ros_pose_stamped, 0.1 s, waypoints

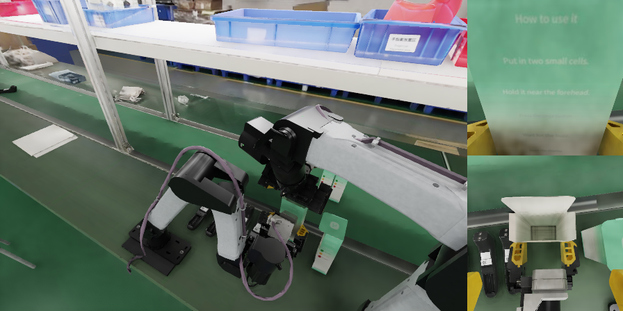R 165 -52 241, 51 -5 -86, -11 -99 -1, 93. L 203 -51 78, 99 -10 -3, -10 -99 0, 66. Camera -233 -110 636, 69 39 -61, 49 -87 0
right_pose: {position: {x: 0.1651, y: -0.0518, z: 0.2412}, orientation: {x: 0.962, y: -0.056, z: 0.268, w: 0.012}}
right_gripper: {position: 0.0932}
left_pose: {position: {x: 0.2031, y: -0.0514, z: 0.0776}, orientation: {x: 0.718, y: -0.036, z: 0.694, w: 0.037}}
left_gripper: {position: 0.0655}

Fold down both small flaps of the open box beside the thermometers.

right_pose: {position: {x: 0.1680, y: -0.0522, z: 0.2411}, orientation: {x: 0.959, y: -0.061, z: 0.276, w: 0.019}}
right_gripper: {position: 0.0939}
left_pose: {position: {x: 0.2021, y: -0.0528, z: 0.0787}, orientation: {x: 0.720, y: -0.034, z: 0.693, w: 0.034}}
left_gripper: {position: 0.0633}
